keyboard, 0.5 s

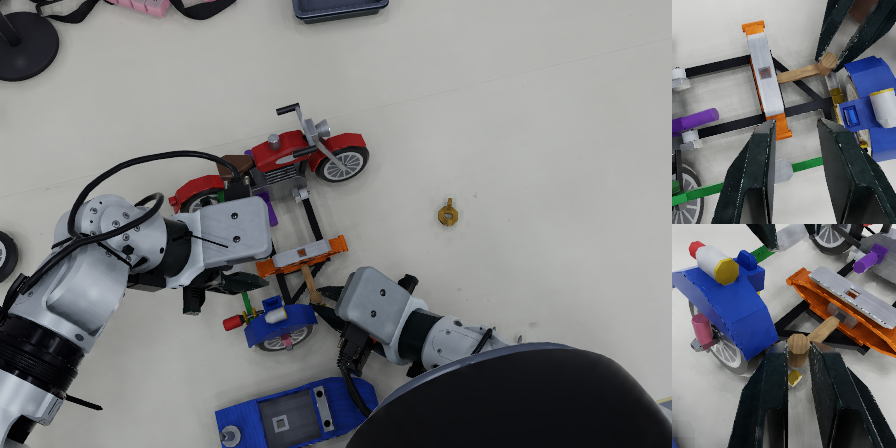R -13 643 153, -80 45 40, 43 -4 90, 11. L -75 609 177, 61 79 6, 11 0 -99, 24. Camera 684, 0 94 34, 100 0 0

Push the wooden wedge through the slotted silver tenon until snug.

R> a1 w5 x11 L> x1
